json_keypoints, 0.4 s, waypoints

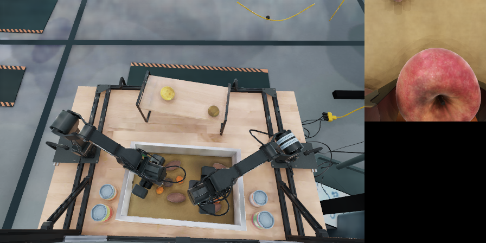R -173 -85 29, 2 17 -99, 100 -7 1, 56. L -127 136 22, -12 -23 -97, 90 -43 -1, 27. Camera -321 7 1013, 45 1 -89, 2 -100 0
{"right": {"points": [-175.0, -105.3, 147.8, -210.3, -82.6, 29.2, -134.9, -88.3, 29.8]}, "left": {"points": [-113.4, 163.9, 137.4, -106.2, 126.0, 21.4, -148.4, 145.9, 21.7]}}

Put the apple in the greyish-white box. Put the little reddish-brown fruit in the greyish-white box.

{"right": {"points": [-174.9, -105.0, 150.5, -221.8, -80.7, 32.1, -124.2, -88.1, 32.4]}, "left": {"points": [-113.4, 164.4, 139.8, -87.9, 117.7, 23.8, -166.4, 154.8, 24.1]}}
